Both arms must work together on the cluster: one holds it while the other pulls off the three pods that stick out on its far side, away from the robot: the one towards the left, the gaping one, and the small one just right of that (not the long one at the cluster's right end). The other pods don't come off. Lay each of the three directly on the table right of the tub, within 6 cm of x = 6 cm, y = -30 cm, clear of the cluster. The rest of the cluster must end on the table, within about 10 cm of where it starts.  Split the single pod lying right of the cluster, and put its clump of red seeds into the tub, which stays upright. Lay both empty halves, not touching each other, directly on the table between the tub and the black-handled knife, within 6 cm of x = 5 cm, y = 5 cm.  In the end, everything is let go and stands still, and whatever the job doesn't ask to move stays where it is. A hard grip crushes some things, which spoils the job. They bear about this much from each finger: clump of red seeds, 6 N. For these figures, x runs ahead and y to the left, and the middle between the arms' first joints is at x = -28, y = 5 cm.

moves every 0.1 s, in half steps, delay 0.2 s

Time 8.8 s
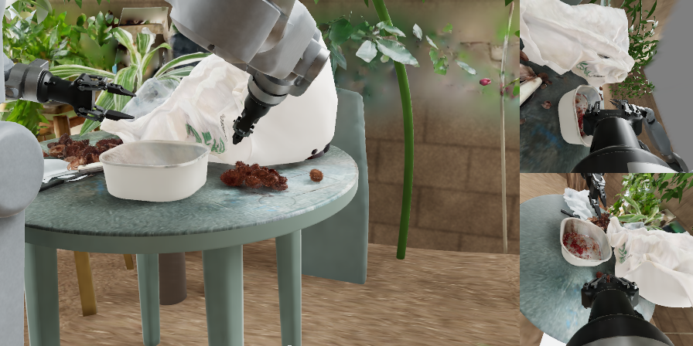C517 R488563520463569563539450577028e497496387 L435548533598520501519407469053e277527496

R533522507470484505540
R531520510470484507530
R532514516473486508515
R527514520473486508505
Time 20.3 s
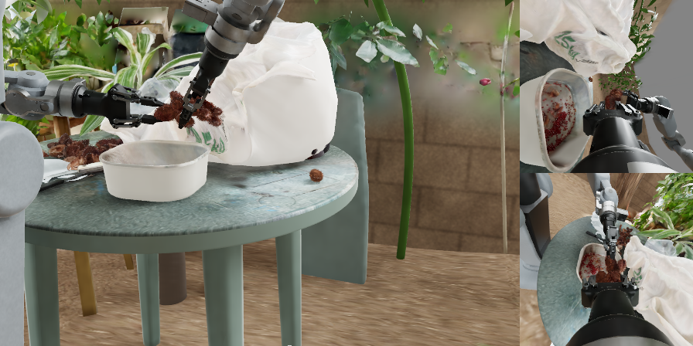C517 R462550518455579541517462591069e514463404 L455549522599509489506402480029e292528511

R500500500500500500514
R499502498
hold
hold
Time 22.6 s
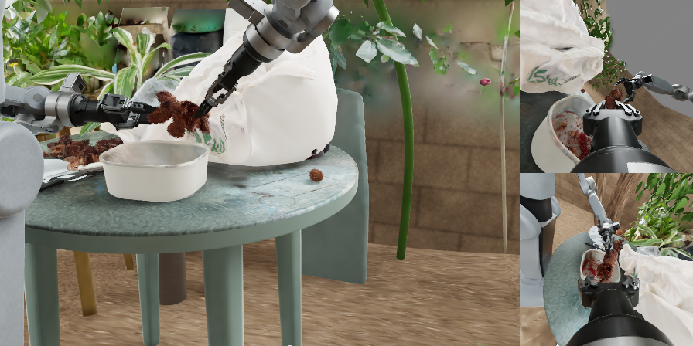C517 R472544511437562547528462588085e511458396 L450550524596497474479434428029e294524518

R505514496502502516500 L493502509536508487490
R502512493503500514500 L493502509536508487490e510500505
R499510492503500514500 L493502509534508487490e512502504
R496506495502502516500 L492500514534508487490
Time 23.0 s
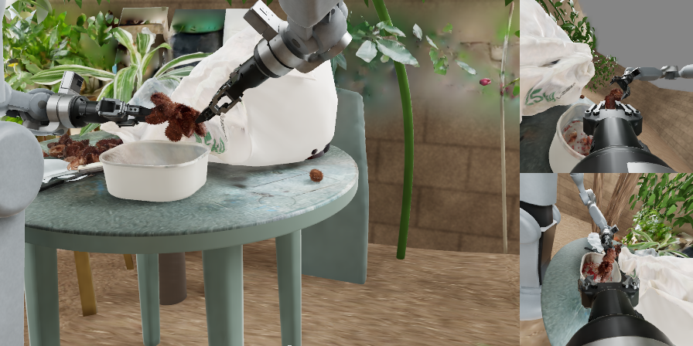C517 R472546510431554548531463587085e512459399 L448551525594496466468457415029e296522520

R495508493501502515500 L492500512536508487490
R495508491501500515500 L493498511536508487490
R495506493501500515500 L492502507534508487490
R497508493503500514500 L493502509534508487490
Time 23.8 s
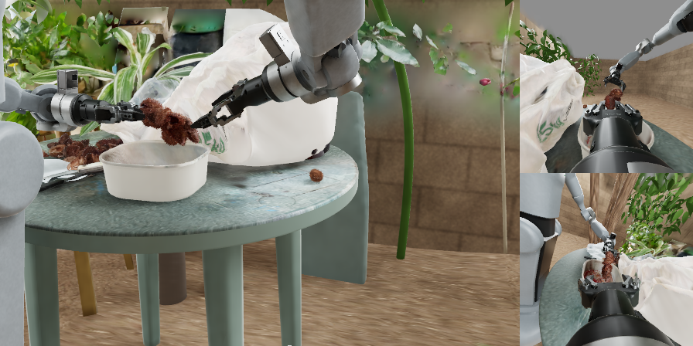C517 R471547508423540550538466586085e513462403 L445552528589499455455499411029e300521524

hold
hold
hold
hold
hold
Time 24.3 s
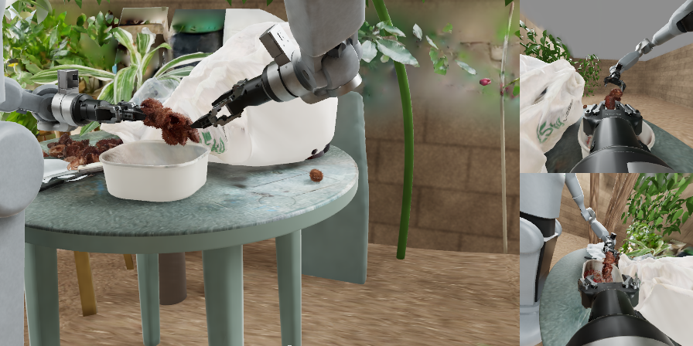C517 R471547508423540550538466586085e514463403 L446551528589498455455499411029e300521524

hold
R489510511499500503462
R481516518498498505462
R478518517498498505473
R490512508499500503491
R491508505
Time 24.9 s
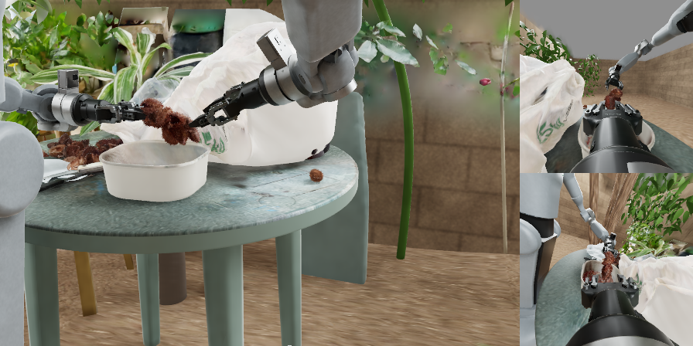C517 R468550511422538549538468587049e514465405 L446551528589498455455499411029e300521524

R488508507
R485508506
R484506504
R487506505
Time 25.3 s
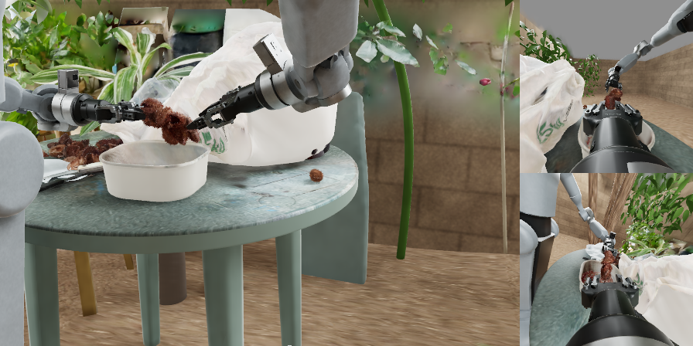C517 R467551513422538549539468586048e515466407 L446551528589498455455499411029e300521524

R487506505
R486506503
R490504502
R493502498
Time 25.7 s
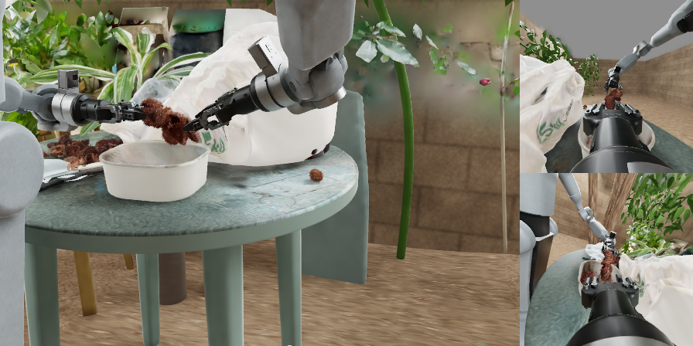C517 R465552514422538549539468586048e515467408 L446551528589498455455499411029e300521524

R497502499
R497500499
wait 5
R499502498500500500460
R499502498500500500460
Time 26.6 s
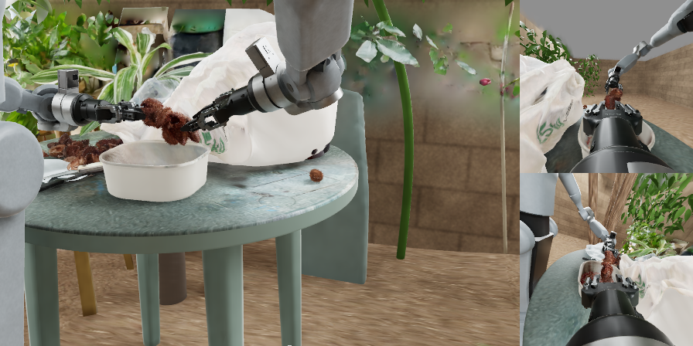C517 R464552514421538549539468587048e515467408 L446551528589498455455499411029e300521524

R500500500500500500464
R500498500500500500483
R500498500500500500488
R500500500500500500488
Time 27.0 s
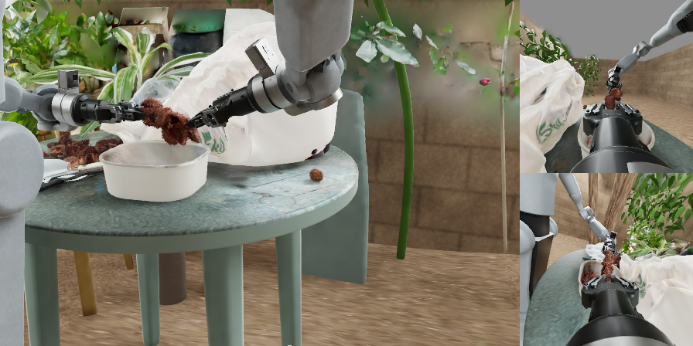C517 R464553514422538549539468587013e515467408 L446551528589498455455499411029e300521524

R500500500500500500488
R511500494
R520500486
R534506481495504498490
R545514477490510497490
R541524485483518496490
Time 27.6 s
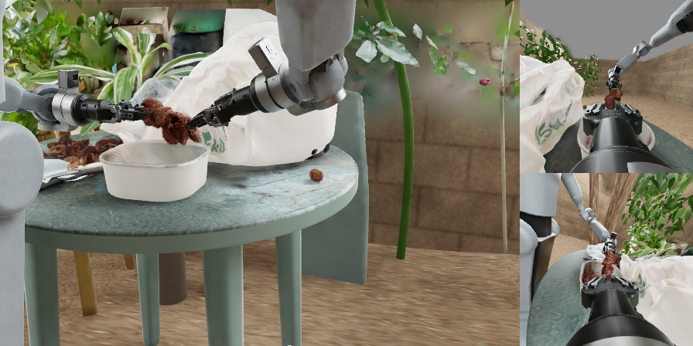C517 R467552512422539549539469587013e515466407 L446551528589498455455499411029e300521524

R536536489476524492490
R527532492476526494490
R524530491476526494490
R524532491474526495490
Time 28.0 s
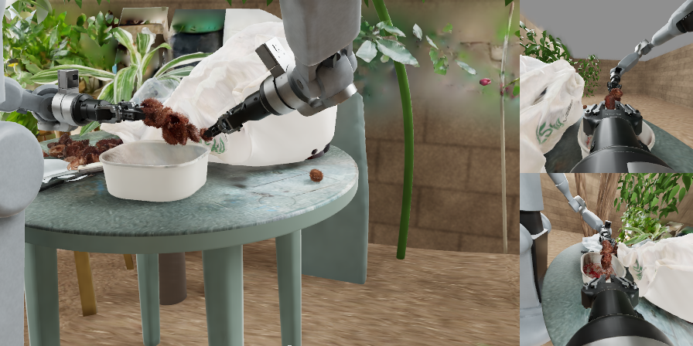C517 R475558510432550554551480583013e513462403 L446551528589498455455499411029e300521524

R523530493476526494490
R523534493476526494490
R522534492476526494490
R522548492476526494490
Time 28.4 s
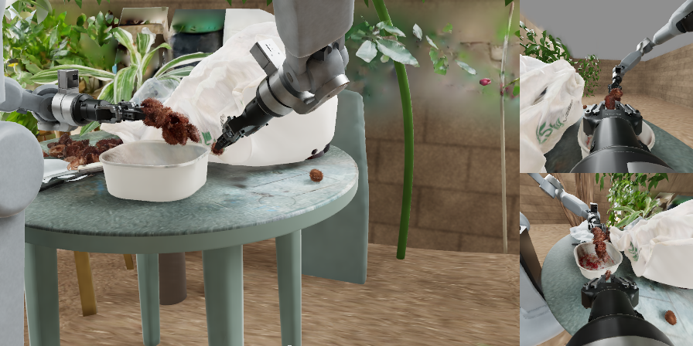C517 R480566508446563555567492574013e512460400 L446551528589498455455499411029e300521524

R519556495478522493490
R507540495486512497490
R496532501496504500490
R498536501
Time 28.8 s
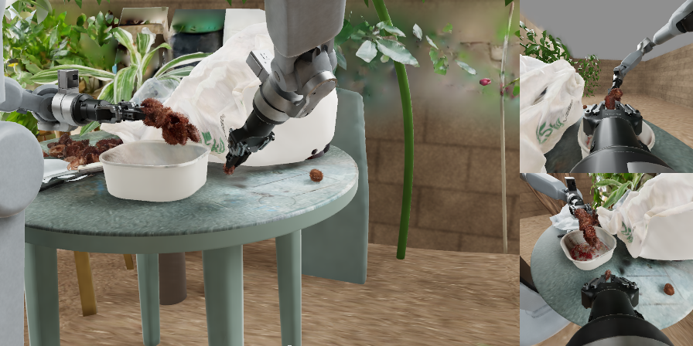C517 R484575507457573553577499564013e513460401 L446551528589498455455499411029e300521524

R499538498
R502530499498502501490
R502526499
R500520500
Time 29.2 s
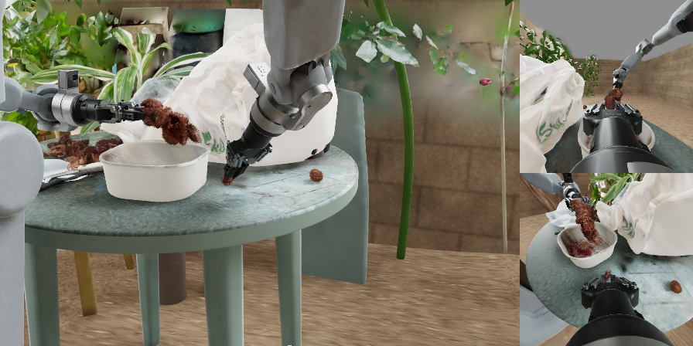C517 R484581507458574553577499563013e514463404 L446551528589498455455499411029e300521524

R503518501
R501516502
R500516500
R500514500
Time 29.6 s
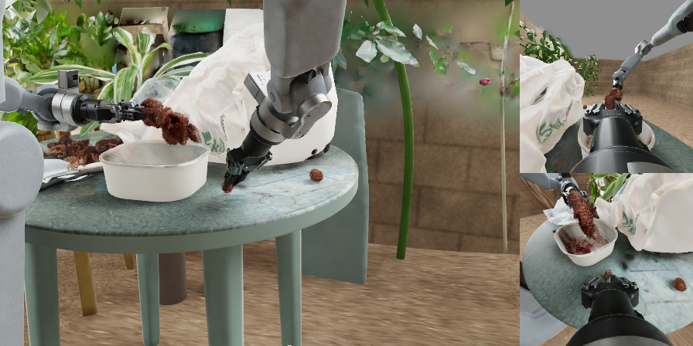C517 R484584507458574553578500563013e514465405 L446551528589498455455499411029e300521524

R502514499
R503508501
R502506499
hold
